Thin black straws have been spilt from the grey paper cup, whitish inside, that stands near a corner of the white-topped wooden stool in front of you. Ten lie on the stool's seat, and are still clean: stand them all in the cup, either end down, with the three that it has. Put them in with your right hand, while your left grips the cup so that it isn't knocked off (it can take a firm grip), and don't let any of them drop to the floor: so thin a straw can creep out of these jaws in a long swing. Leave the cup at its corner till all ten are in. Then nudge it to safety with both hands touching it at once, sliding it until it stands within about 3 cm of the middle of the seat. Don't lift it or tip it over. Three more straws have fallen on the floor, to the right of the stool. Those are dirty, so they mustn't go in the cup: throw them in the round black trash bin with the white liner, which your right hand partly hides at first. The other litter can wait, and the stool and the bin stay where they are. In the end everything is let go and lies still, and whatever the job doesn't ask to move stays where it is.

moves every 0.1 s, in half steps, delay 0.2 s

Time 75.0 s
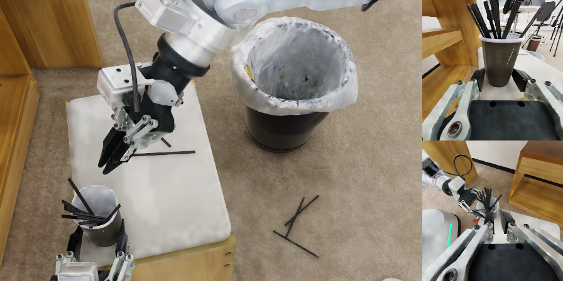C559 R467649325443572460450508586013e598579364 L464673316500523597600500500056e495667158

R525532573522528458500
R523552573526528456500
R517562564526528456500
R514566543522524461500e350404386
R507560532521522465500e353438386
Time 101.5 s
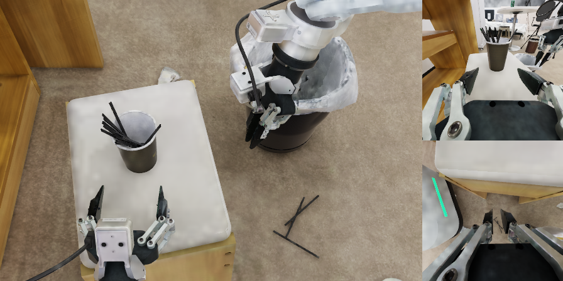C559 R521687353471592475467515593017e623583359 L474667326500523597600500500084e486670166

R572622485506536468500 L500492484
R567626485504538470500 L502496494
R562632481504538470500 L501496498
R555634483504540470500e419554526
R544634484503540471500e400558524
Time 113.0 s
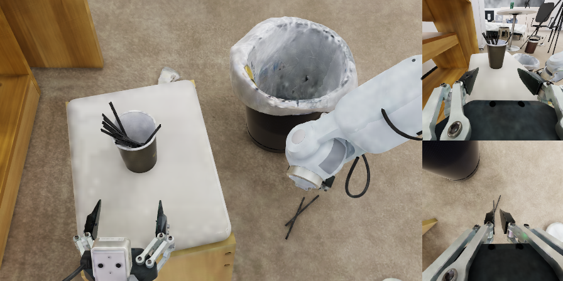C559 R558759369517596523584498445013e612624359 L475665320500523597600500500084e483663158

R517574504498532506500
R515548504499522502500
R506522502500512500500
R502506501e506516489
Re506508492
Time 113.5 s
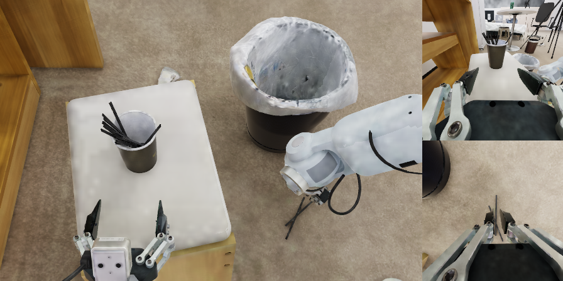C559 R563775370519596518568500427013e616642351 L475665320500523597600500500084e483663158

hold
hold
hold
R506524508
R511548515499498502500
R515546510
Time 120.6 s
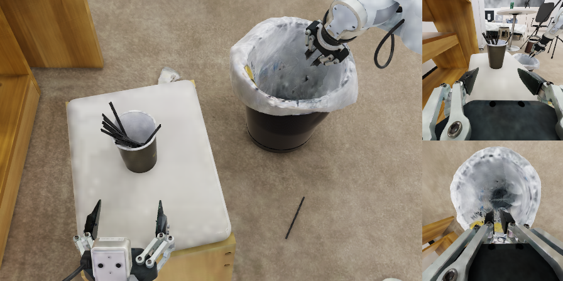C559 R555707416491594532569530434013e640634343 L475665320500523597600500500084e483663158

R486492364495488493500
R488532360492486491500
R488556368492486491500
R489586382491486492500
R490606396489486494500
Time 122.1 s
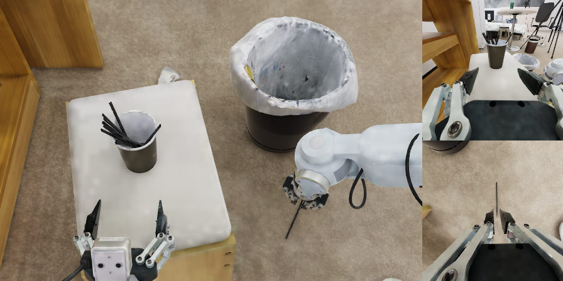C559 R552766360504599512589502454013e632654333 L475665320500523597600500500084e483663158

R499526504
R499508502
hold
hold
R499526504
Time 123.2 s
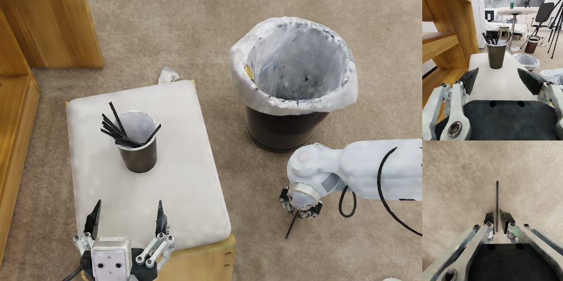C559 R553784362505599511590500455013e624661330 L475665320500523597600500500084e483663158

R500506500
R500504500500498500495
R500504500500498500495
R500504500500498500488
R500502500500500500491
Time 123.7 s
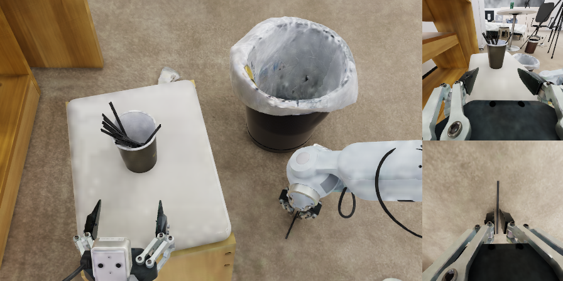C559 R553785363505599511590500456010e623662330 L475665320500523597600500500084e483663158

hold
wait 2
R498490499
R498478499
R499454502
R502436504
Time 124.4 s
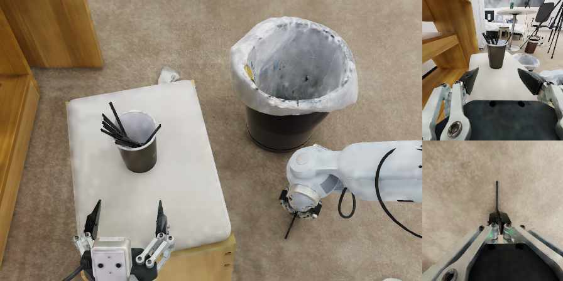C559 R553784362506599511590500456003e624662330 L475665320500523597600500500084e483663158

R499448504
R497466503e515494497
R500484500e509502492
R501494498
hold
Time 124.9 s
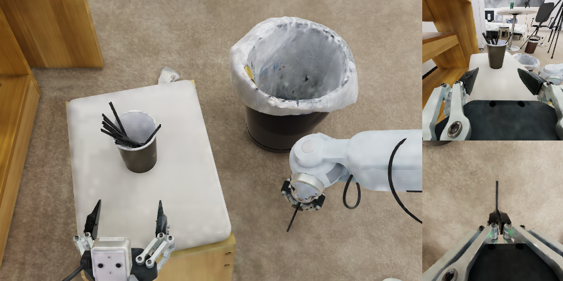C559 R553774363505599511590500456003e628658331 L475665320500523597600500500084e483663158

hold
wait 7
R499484494
R500468490502500501498
R498432483505500504498
R502406476506498505498
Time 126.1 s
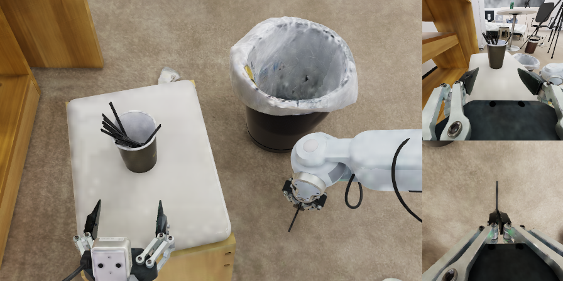C559 R553772362505599511590500456003e630657331 L475665320500523597600500500084e483663158

R498374480508498506498
R501356486508498506498
R498348506509498508498
R500348518509498508498e541434516
R497350539512498507498
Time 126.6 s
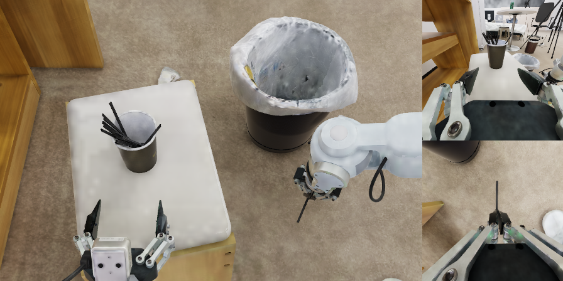C559 R555743358502599516590505456003e641645334 L475665320500523597600500500084e483663158

R498352550512500507498
R497360570512500507498
R495366587512498507498
R495384610512500507498e508440522
R494400627512502507498e498456522
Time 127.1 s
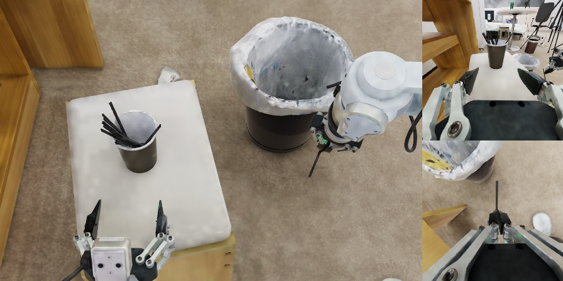C559 R555708368497597524590513458003e648630338 L475665320500523597600500500084e483663158

R491446646512502507498
R486484652511502506498
R486538636508504506498
R480574621506504508498
R485598587
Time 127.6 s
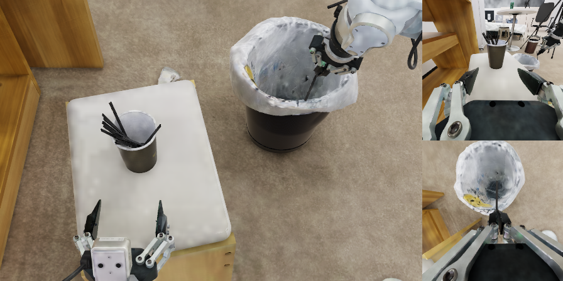C559 R553693402491594534590522461003e645625343 L475665320500523597600500500084e483663158

R486600567500502500498
R487576541
R492552522
R494522513
R498508506
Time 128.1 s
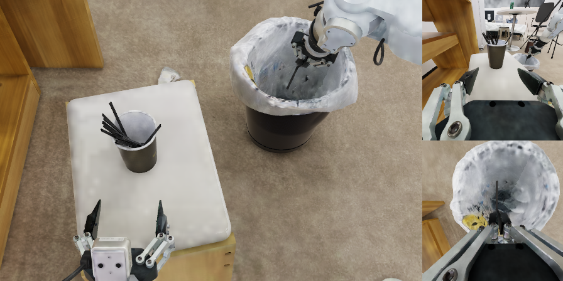C559 R549713420490593536589525461003e636636345 L475665320500523597600500500084e483663158

hold
hold
hold
hold
hold
R498500499500500500528
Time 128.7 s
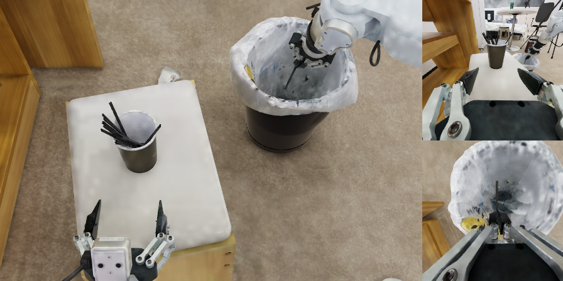C559 R549715421489593536589525461003e634637345 L475665320500523597600500500084e483663158

R498500499500500500528
R500500500500500500521
R500500500500500500506
hold
hold
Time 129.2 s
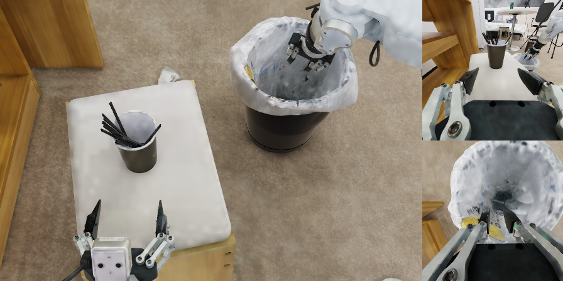C559 R549715421489593536589525461029e634637345 L475665320500523597600500500084e483663158

hold
R502490494
R505480488
R508458475
R512444466
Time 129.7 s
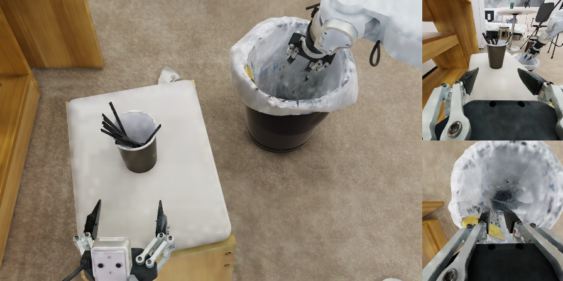C559 R549714421489593536589525461029e635636345 L475665320500523597600500500084e483663158

R512436463
R513436462
R509452471
R507466482
R505486491e512480502
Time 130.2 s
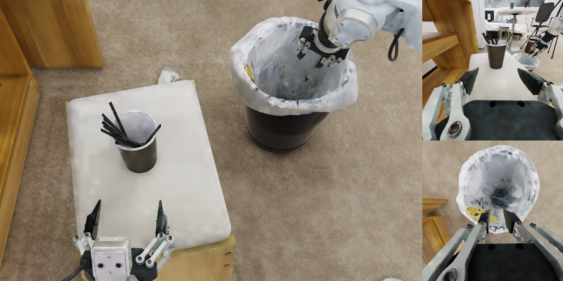C559 R551700412489593536589525461029e641630344 L475665320500523597600500500084e483663158

R503494497e506484502
hold
hold
hold
hold
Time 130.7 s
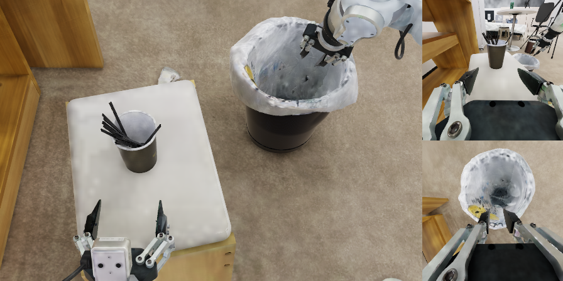C559 R552698411489593536589525461029e643627344 L475665320500523597600500500084e483663158

hold
hold
hold
hold
hold
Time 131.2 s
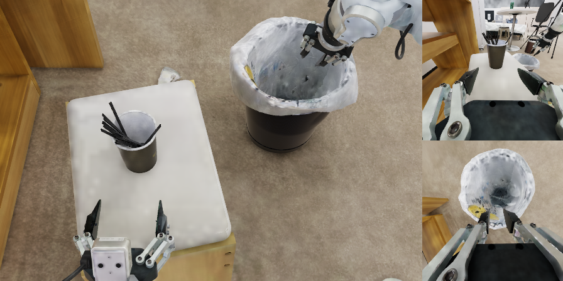C559 R552697410489593536589525461029e643626344 L475665320500523597600500500084e483663158

hold
hold
hold
hold
hold
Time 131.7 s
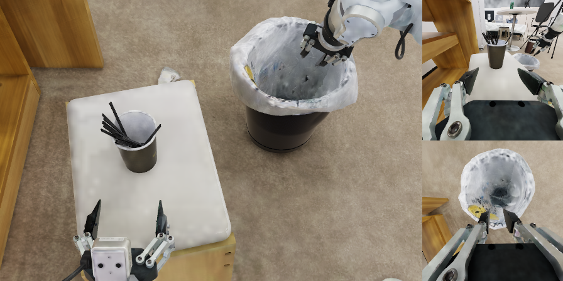C559 R552697410489593536589525461029e643626344 L475665320500523597600500500084e483663158

done
